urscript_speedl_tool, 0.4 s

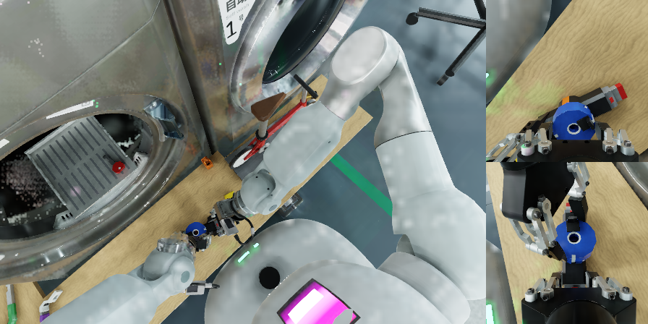R -101 920 81, -46 87 -19, -39 0 92, 36. L -142 890 62, 2 96 30, -100 -1 8, 61. Camera 1180, 0 95 31, 100 0 0

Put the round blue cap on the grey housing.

speedl(in_tool([0.000, 0.000, 0.000, 0.00, 0.00, 0.00]), a=5) # right
rq_move(204) # right
speedl(in_tool([0.000, 0.001, 0.000, 0.07, 0.00, 0.29]), a=5) # left
rq_move(136) # left
